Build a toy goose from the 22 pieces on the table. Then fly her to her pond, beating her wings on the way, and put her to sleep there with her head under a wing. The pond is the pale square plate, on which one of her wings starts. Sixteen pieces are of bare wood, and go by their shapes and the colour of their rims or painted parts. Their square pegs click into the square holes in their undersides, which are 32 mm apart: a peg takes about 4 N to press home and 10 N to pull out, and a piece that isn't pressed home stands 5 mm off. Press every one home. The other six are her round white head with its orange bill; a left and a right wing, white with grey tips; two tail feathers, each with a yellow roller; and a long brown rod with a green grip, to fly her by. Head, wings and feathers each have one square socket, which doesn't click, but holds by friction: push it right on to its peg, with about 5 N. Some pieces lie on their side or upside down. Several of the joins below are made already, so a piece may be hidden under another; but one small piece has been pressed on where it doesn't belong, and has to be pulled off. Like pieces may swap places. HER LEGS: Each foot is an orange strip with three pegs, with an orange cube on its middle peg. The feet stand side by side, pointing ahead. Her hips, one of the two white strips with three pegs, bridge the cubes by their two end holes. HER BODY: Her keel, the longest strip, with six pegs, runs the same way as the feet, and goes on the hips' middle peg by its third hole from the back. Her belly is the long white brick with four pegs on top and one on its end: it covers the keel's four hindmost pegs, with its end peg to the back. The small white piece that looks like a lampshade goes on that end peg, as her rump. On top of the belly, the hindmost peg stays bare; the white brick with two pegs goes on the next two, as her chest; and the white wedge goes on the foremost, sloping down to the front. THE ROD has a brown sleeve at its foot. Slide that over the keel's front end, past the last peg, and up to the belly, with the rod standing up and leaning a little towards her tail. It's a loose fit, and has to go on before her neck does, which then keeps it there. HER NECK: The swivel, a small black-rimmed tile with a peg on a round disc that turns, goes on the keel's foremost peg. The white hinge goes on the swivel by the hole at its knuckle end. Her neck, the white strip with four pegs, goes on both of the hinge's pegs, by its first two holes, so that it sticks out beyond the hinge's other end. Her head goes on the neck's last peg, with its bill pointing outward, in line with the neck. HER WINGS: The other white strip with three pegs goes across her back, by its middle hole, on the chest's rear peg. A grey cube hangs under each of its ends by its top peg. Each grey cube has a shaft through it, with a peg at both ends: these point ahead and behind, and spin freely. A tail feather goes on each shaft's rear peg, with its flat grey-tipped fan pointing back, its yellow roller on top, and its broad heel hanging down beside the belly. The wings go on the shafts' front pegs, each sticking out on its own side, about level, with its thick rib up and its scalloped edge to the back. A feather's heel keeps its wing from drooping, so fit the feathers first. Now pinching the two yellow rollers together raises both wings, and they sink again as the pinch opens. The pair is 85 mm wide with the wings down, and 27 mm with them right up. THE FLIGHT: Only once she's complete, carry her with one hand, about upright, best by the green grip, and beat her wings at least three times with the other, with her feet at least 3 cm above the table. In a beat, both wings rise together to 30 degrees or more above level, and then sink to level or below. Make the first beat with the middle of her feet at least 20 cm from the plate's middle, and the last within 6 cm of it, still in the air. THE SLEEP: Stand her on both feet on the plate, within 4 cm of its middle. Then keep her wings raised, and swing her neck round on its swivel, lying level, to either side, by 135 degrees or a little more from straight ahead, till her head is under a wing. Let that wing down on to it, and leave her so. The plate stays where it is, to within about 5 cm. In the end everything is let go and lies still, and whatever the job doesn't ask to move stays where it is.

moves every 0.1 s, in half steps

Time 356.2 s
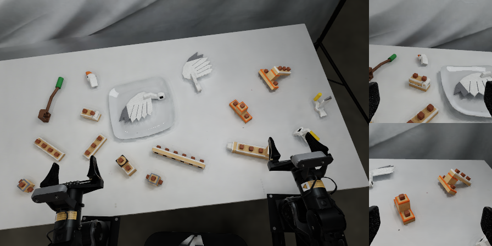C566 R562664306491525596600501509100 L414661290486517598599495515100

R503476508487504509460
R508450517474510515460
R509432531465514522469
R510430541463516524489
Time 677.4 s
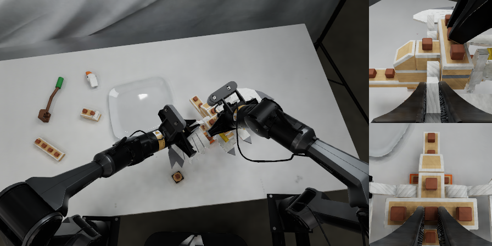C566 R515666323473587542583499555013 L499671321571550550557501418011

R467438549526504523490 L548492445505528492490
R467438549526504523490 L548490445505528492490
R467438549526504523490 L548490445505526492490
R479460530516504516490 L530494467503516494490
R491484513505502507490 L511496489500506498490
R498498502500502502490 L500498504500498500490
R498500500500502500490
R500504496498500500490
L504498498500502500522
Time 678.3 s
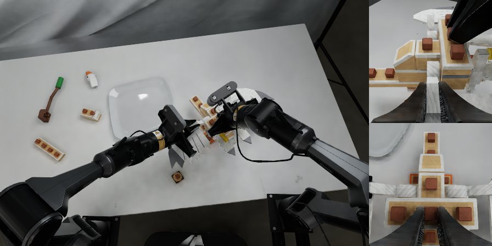C566 R515666323473587542583499555013 L499671321571550550557501418013

L504498498500502500522
L480486484500502500517
L450472477
L454476481
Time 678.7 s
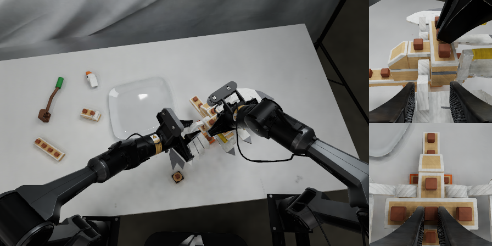C566 R515666323473587542583499555013 L497668316573549548554502416032

L443482506498486502528
L429484529496474502528
L436490531494474501515
L435498547494468501500
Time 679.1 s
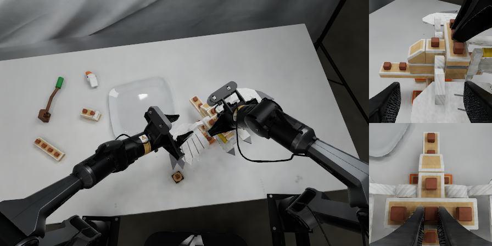C566 R515666323473587542583499555013 L490664318569549553561501421059

L435506561492462503500
L439506560494464501500
L433504565494460501500
L428502571492456499500
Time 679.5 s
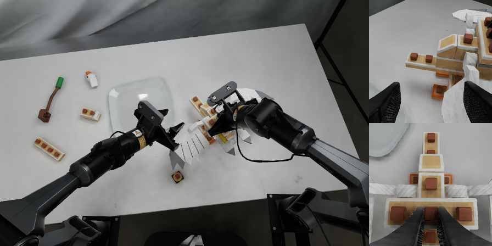C566 R515666323473587542583499555013 L482665325559551562573499432059

L437502562494462501500
L431508561490462501500
L423512562488458501500
L432512553488464501500
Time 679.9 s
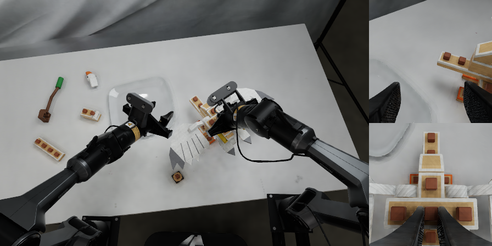C566 R515666323473587542583499555013 L473665332547554570584497446059

L426514550488462501500
L420516552486458499500
L431514545488464499500
L425516544486460499500
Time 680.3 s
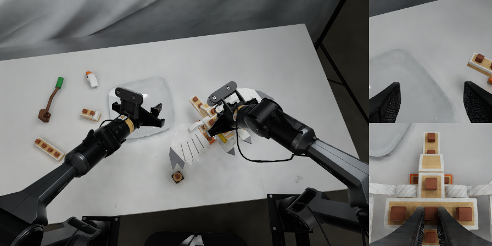C566 R515666323473587542583499555013 L463667338534558574592495461059

L417518543486458499500
L427516538488462499500
L422516538488460499500
L415516539488458501500
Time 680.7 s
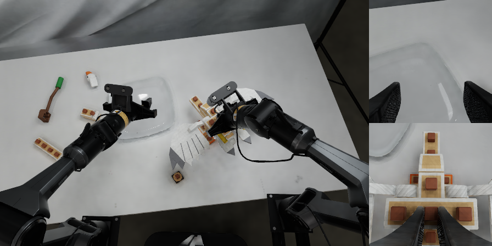C566 R515666323473587542583499555013 L454668342522562575597491479059

L426514534490466501500
L418512533490464501500
L410512535490460501500
L420510530492464501500
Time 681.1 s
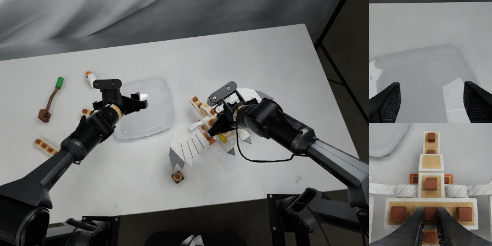C566 R515666323473587542583499555013 L443669347509566575599490497059

L414512529492460501500
L406512530492458501500
L417510525492464501500
L411510523492462501500
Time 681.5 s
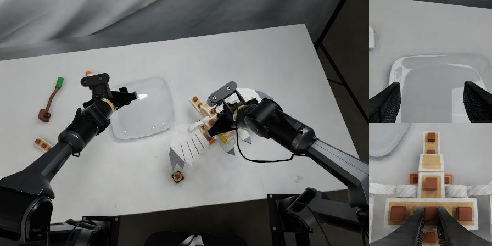C566 R515666323473587542583499555013 L433671350496568573598491515059

L405512522492456499500
L417512519492462499500
L412514515492460497500
L404514514492458499500
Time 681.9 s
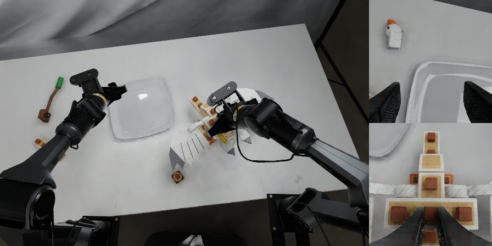C566 R515666323473587542583499555013 L422672353484570569594491532059

L418512511492462499500
L413514509490458497500
L405518506488456497500
L421516504492464497500
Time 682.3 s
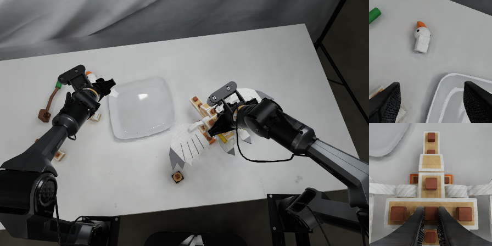C566 R515666323473587542583499555013 L411673355472573562587491549059

L414518499490460497500
L408520496488456497500
L426516498490464497500
L418518493490460497500
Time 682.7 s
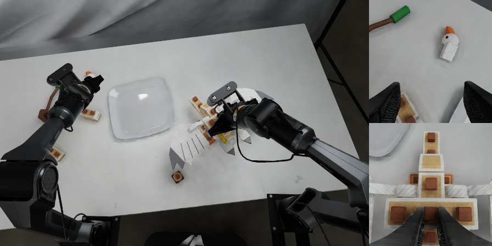C566 R515666323473587542583499555013 L401675355463576554576492564059

L409522488488454497500
L397524487487448495500
L393524483487446495500
L394526477485444492500
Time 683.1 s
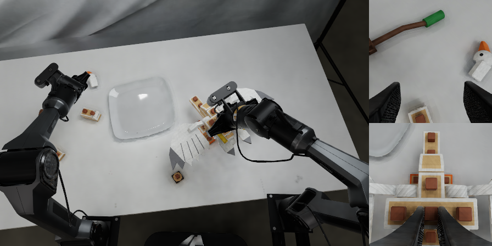C566 R515666323473587542583499555013 L389678355454579540560494580059

L398526475485444492500
L402526471485446492500
L407526468485446492500
L433522473488460495500
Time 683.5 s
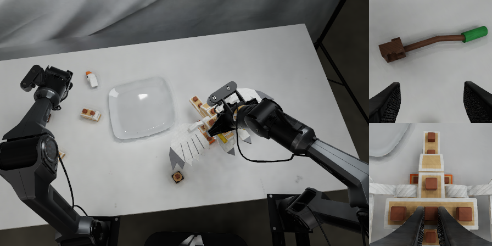C566 R515666323473587542583499555013 L376681352449583522537498593059

L441520472488464495500
L445518470490466495500
L447518472490466495500
L455516473492472495500
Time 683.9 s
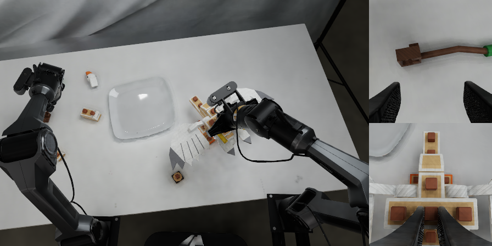C566 R515666323473587542583499555013 L370683350449585512524501597059

L459516473492474497500
L464514476492478497500
L466514476492478497500
L468514478492480495500
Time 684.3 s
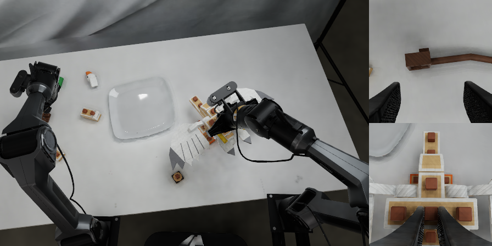C566 R515666323473587542583499555013 L366685349449586506516503599059

L468514476494480495500
L468514476494482497500
L470512477494482497500
L476510481494486497500
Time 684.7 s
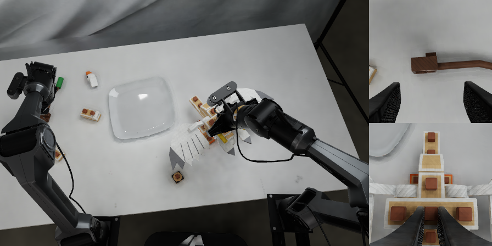C566 R515666323473587542583499555013 L364686347450587502511504599059

L482508484496488500500
L484506484496490500500
L484506484496490500500
L484506484496492500500
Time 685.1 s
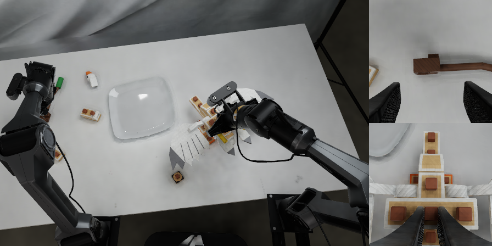C566 R515666323473587542583499555013 L363686347450587500508504600059

L487504489496492500500
L493502493
L496500498
hold
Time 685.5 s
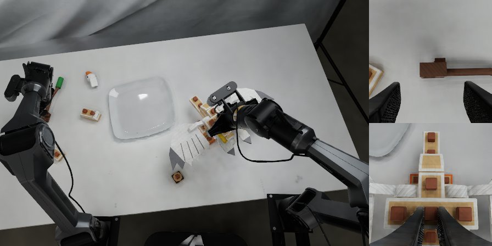C566 R515666323473587542583499555013 L362687345450587498505506600059

hold
hold
L488516503
L475532505500498502500
L477528506
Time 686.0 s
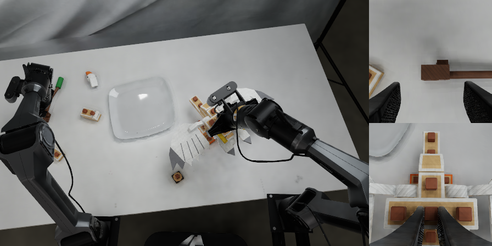C566 R515666323473587542583499555013 L360690345451587495504507600059

L475530507
L475526509
L475526511
L481518510
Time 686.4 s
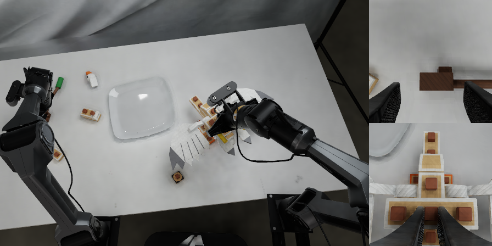C566 R515666323473587542583499555013 L357694345451587495503508600059

L483514506
L485512506
L485514504
L486518502
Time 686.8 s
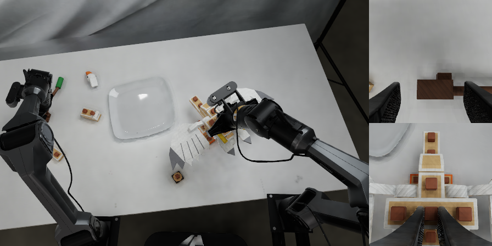C566 R515666323473587542583499555013 L355696345451587495503507600059

L488518503500504502500
L488520501
L490516501
L494510503
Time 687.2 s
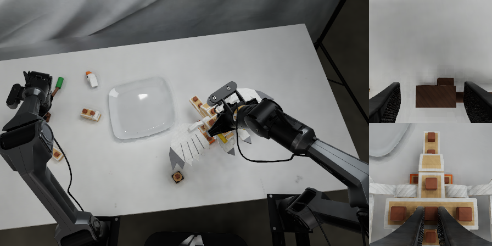C566 R515666323473587542583499555013 L354699345451587495502507600059

L496506504
L496502504
L496502504
L496502504500504502460
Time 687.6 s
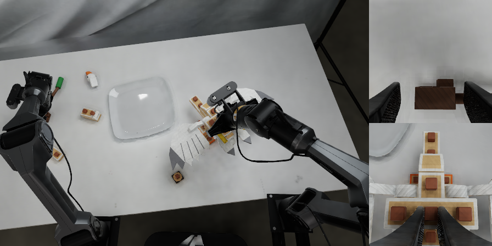C566 R515666323473587542583499555013 L354699345451587495503507600053

L498502502500504502460
L500502500498502500460
L500502498498502500466
L500502498498500500466
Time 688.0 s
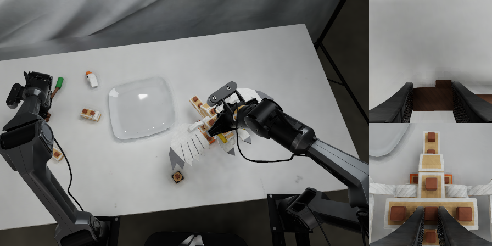C566 R515666323473587542583499555013 L353699346450587496504507600036

L500502498500500500466
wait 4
L500480500
L500460502
L471450509505512509490
L446442518510520515490
L448448519513518513490
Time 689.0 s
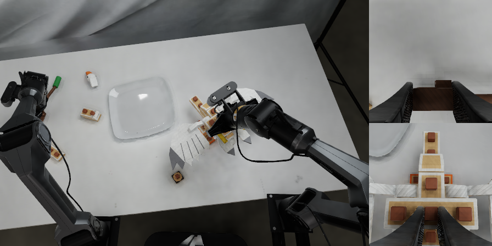C566 R515666323473587542583499555013 L349696346447585499510507599036

L437454525516524518490
L429460527516530522490
L424462532518538524490
L426460534517542526490
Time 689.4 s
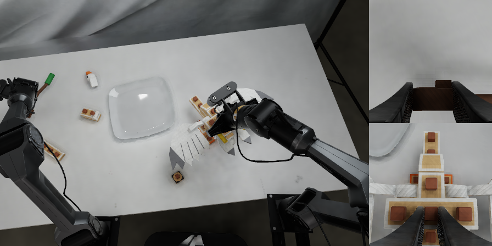C566 R515666323473587542583499555013 L338693349441579514526502597036

L432458531515544526490
L442458532515544526490
L454458531514546524490
L463460528514546522490
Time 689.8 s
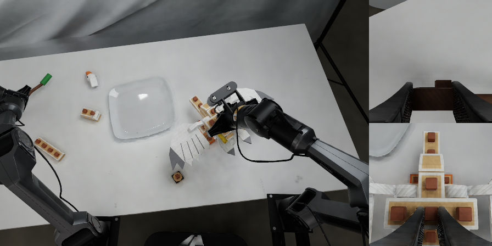C566 R515666323473587542583499555013 L328692351438571533548501588036

L473460525512548519490
L479462524512548519490
L488464521510548517490
L496466518510548517490
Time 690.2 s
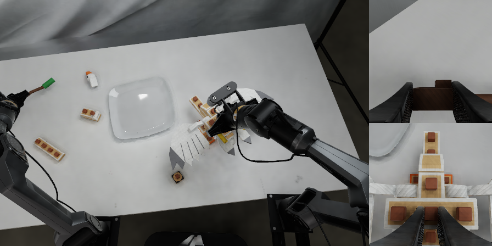C566 R515666323473587542583499555013 L325691353444566551569503572036

L507468513510548515490
L515468512510548515490
L523470507511548513490
L528472503511548511490
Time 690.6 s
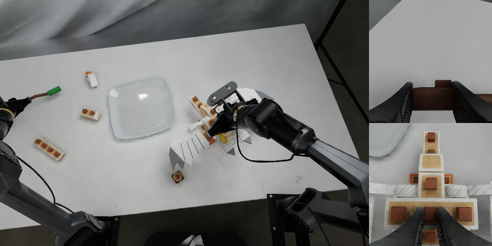C566 R515666323473587542583499555013 L327692353456561566585505552036

L538474498511550507490
L543474495512550505490
L552474487512550505490
L556474484514548503490
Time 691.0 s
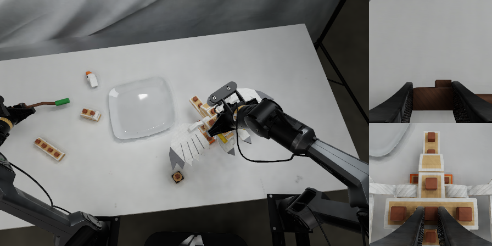C566 R515666323473587542583499555013 L334692351476559577596504527036

L563476479514548501490
L567476475514548500490
L546474483512534501490
L536486488510524501490
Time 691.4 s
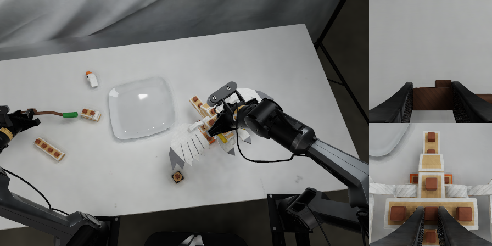C566 R515666323473587542583499555013 L343693346496555583600501504036

L527498489510518501490
L527504491508518499490
L519502494508514499490
L508508499506506499490
